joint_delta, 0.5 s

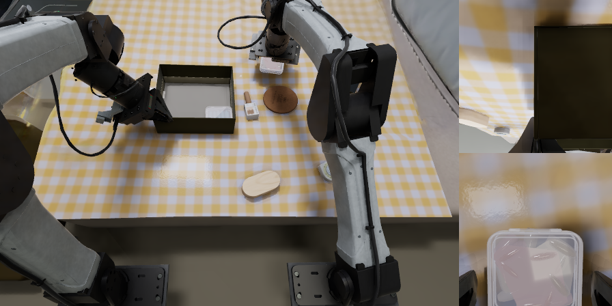R joints 12 151 138 -55 10 20, 586 -138 27, 40 -9 -91, -18 -98 2, 85. L joints -1 111 82 -64 32 -92, 347 138 84, -4 -53 -84, 100 2 -6, 2. Camera 48 0 551, 41 -1 -91, -2 -100 0

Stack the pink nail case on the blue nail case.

R497517494530500501501 L500500500500500500498
